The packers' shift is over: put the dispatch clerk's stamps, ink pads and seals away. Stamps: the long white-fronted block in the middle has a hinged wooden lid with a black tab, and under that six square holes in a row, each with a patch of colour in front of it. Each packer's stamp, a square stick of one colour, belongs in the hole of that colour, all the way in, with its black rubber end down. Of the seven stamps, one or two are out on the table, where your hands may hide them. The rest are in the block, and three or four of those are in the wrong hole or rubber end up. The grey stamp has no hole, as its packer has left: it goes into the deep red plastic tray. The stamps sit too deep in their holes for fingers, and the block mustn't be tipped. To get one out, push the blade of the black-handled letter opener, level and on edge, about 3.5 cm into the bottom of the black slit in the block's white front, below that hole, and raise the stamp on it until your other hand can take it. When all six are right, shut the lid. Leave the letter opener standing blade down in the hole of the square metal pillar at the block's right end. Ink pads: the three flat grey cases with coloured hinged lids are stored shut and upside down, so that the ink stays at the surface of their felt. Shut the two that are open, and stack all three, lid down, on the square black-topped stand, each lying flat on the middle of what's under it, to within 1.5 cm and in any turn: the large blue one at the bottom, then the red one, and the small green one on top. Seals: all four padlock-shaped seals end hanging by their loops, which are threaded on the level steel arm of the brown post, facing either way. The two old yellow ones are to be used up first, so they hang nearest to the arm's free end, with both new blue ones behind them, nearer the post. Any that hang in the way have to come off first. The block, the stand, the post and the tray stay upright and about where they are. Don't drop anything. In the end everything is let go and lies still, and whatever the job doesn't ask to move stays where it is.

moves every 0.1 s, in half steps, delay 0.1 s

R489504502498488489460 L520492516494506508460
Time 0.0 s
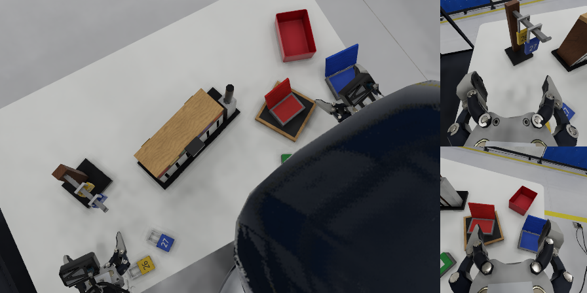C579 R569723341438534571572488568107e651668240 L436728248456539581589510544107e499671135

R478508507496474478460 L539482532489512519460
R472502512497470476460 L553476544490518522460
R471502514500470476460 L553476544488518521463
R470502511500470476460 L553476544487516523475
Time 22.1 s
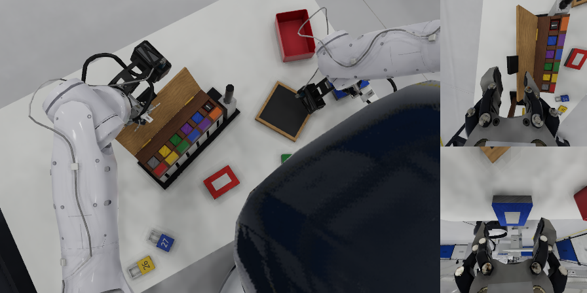C579 R585747351534593515454502589090e607626318 L464702320514590541572519433043e463656218

hold
hold
R509516504 L521496488501492484540
R514530507502502501500 L541494475503486471540
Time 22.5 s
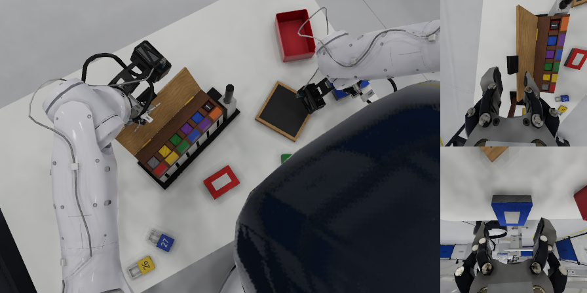C579 R586747352534593515454502589090e607626317 L465701319516590541574517434047e463656216

R517538507 L546496471506486467540
R515540506 L548494470507486466537e479516446
R511524502501500498460 L548494470507486466525e475514444
R506508499499500497460 L543500466503488471514
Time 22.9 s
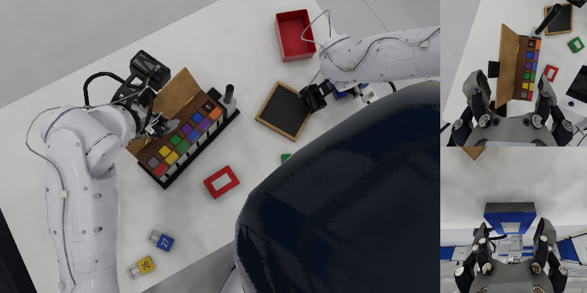C579 R588754353534593516455501589084e606630317 L475699314533582548583499444098e462661208

R490476493498500506460 L553502469504486466500
R481452485497498515460 L548498470507484466500
R468450476495498528460 L546502469507486466500
R457460468494498537460 L548504470505486465500
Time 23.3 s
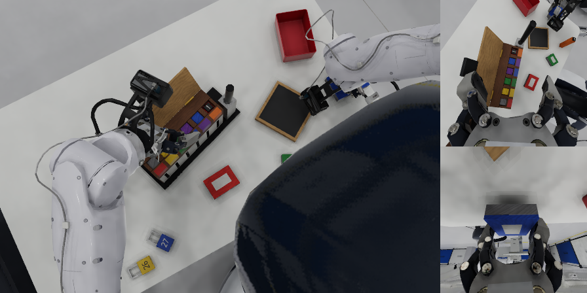C579 R586749350527595514454500589071e611626317 L485699308546570554586481452107e463667197

R456466462493498539490 L548506470504486466500
R455468459493498539490e577482487 L548506470506486467500
R455468459493500539490e575490483 L546506469507484466500
R455470459491500538490 L547508467505484465500
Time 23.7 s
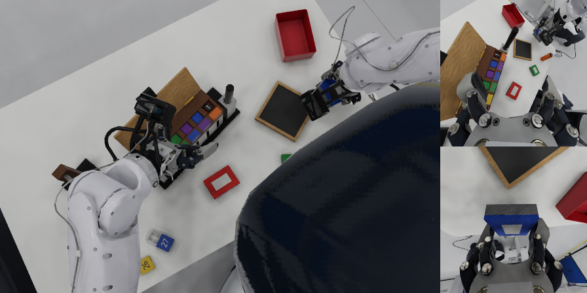C579 R577743343499600510453491588071e625620316 L495700302556554563583461460107e468674186

R458470459491498538490 L547510467504486466500
R456468462493498539490 L549510468505486465500
R457468460493498539490 L549510468505486465500
R455468459493498539490 L550514469505486465500
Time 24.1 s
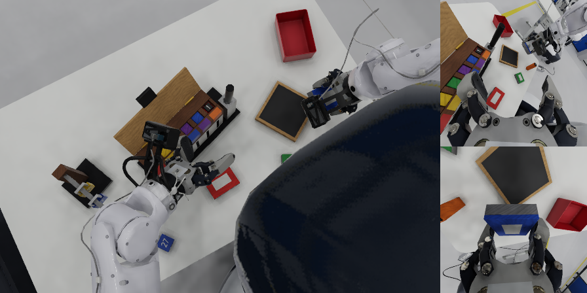C579 R567737334471596503455483588071e636619312 L505702296560537571574442467107e476679174

R459470457491498538490 L550514469505486465500
R459472457491498538490 L550516469503486463500
R458472459492498536490 L548518470505484465500
R459472457492498536490e524516483 L548522470505484465500
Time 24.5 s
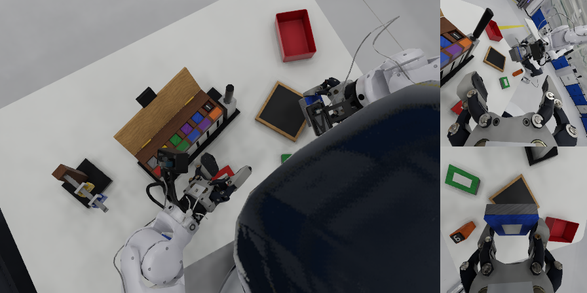C579 R558731326445584497459476588071e643619309 L515704290559518578561426471107e487681164

R459470457491498538490e520520485 L549526468503486463500
R462474457489498536490 L548524470503486463500
R460474456492498536490 L530516482500492478500
R458474459492498536490 L513508492499498494500
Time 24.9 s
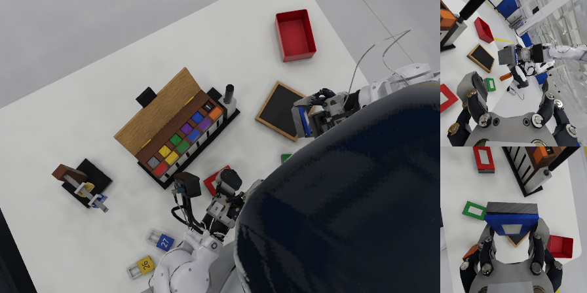C579 R549724317424565492465470589071e645623307 L523708285554502584544414474107e497682158

R459474454491496538490
R458474459492498536490
R459478457491498535490 L501496503
R457474456491496538490 L501496503
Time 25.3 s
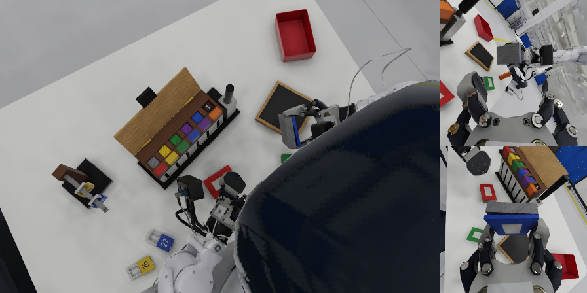C579 R540718309410541488472466590071e643628307 L524709284553501585544414474107e499682157

R461478458492496533490
R468484466493498527490
R473486472495498521490e486538493
R485494483496498512490e496524492
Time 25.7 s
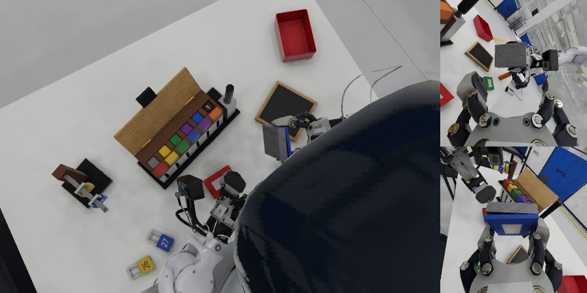C579 R532713302403518484478465591070e637635308 L524709284553501585543414474107e499682157

R489494488498500511490
R486492488496500512490
R485488487496498512490
R488492489499498509490
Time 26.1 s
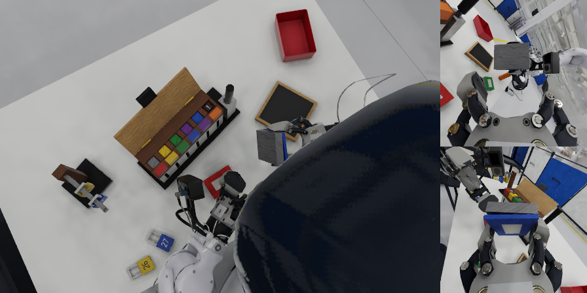C579 R530712298402510483481466592070e636639307 L524709284553501585543414474107e499682157

R488492492499500509490
R488492492498500511490
R487492491499500509490
R490494493500500507490
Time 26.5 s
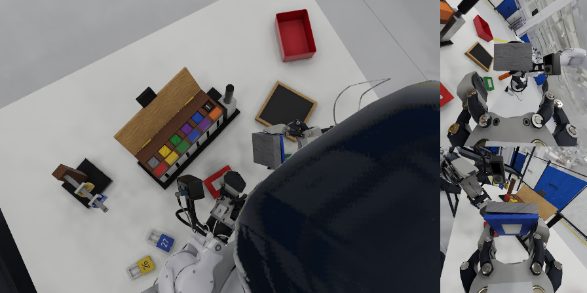C579 R528710297402503482482465592070e634642307 L524709284553501585543414474107e499682157

R493494495
hold
hold
hold
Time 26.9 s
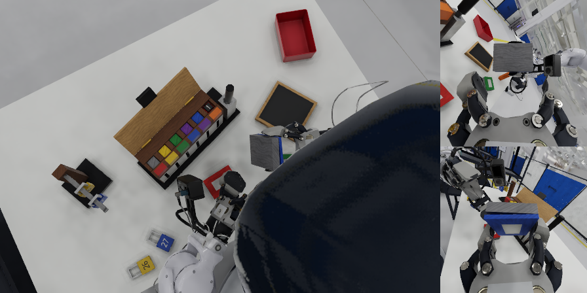C579 R527710296402501482483465592070e633643307 L524709284553501585543414474107e499682158

L510500514500502500500
L518500527497504501500
L523502530497506501500
L514502515
L512504511
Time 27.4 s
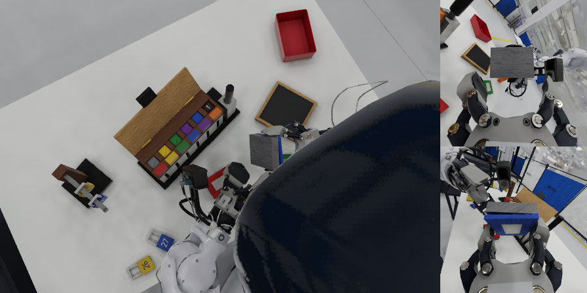C579 R527709296402501482483465592070e633643307 L526707289555501584543414473107e499684162

L514506512
L515504513
L512506511
L509506511497502501500
